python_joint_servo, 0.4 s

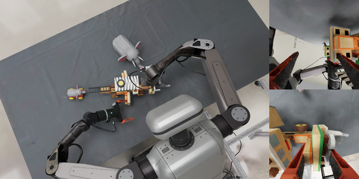R joints 29 159 -60 -13 -93 123, 345 -70 115, 1 -1 -100, -42 -91 0, 47. L joints -10 125 -59 -26 35 -112, 280 106 111, -19 -85 -49, 98 -22 1, 99. Camera 151 139 1281, 18 -10 -98, -49 -87 0
right.servo_j([0.512, 2.768, -1.041, -0.236, -1.615, 2.154])
right.gripper.move(0.047)
left.servo_j([-0.177, 2.177, -1.025, -0.447, 0.610, -1.948])
left.gripper.move(0.099)

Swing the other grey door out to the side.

right.gripper.move(0.034)
left.servo_j([-0.177, 2.168, -1.024, -0.463, 0.653, -1.933])
